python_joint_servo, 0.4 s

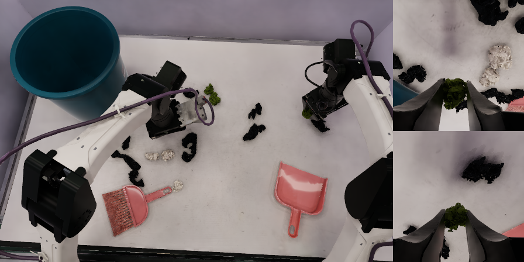R joints 0 131 115 -64 16 58, 470 -332 73, 17 -27 -95, -87 -49 -1, 24. L joints -28 127 108 -64 4 45, 394 122 60, 7 -10 -99, -95 -32 -3, 27. Camera 147 2 763, 34 1 -94, 4 -100 1
right.servo_j([-0.008, 2.279, 2.004, -1.125, 0.275, 1.016])
right.gripper.move(0.024)
left.servo_j([-0.490, 2.225, 1.881, -1.113, 0.071, 0.778])
left.gripper.move(0.027)

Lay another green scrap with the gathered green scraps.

right.servo_j([-0.008, 2.288, 2.008, -1.132, 0.276, 1.013])
right.gripper.move(0.020)
left.servo_j([-0.577, 2.337, 2.103, -1.038, 0.101, 0.422])
left.gripper.move(0.023)
